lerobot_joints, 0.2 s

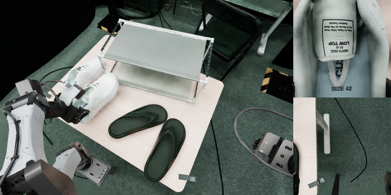R joints -13 77 97 -84 -5 -11, 275 -278 309, 45 -1 -89, -1 -100 0, 98. L joints 60 57 40 -57 31 61, 167 349 123, 56 -6 -83, -9 -100 1, 78. Camera 66 -26 713, 41 23 -88, 49 -87 0
{"right_j1.pos": -13.2, "right_j2.pos": 77.4, "right_j3.pos": 97.4, "right_j4.pos": -83.9, "right_j5.pos": -5.2, "right_j6.pos": -11.4, "right_grip.pos": 100, "left_j1.pos": 60.1, "left_j2.pos": 57.2, "left_j3.pos": 39.7, "left_j4.pos": -57.4, "left_j5.pos": 31.0, "left_j6.pos": 61.0, "left_grip.pos": 80}

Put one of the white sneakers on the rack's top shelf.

{"right_j1.pos": -13.2, "right_j2.pos": 77.4, "right_j3.pos": 97.4, "right_j4.pos": -83.9, "right_j5.pos": -5.2, "right_j6.pos": -11.4, "right_grip.pos": 100, "left_j1.pos": 59.3, "left_j2.pos": 57.2, "left_j3.pos": 41.8, "left_j4.pos": -60.8, "left_j5.pos": 31.5, "left_j6.pos": 63.2, "left_grip.pos": 38}
